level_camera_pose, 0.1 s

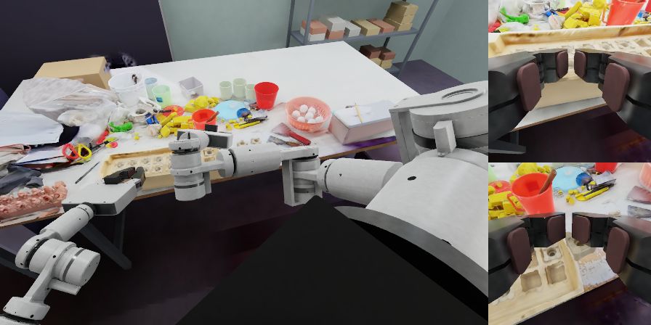R -111 625 715, 5 62 78, 99 9 -14, 13. L -415 682 575, 3 47 88, 100 -1 -3, 22. Base. Head -42 48. Camera 785, -1 74 67, 100 1 0
R472656429505562578599509486013 L396671394503547588600499497022 B500500500 E500500

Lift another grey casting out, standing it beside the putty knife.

R474656429504562578599509488013 L396670394503547588600499497022
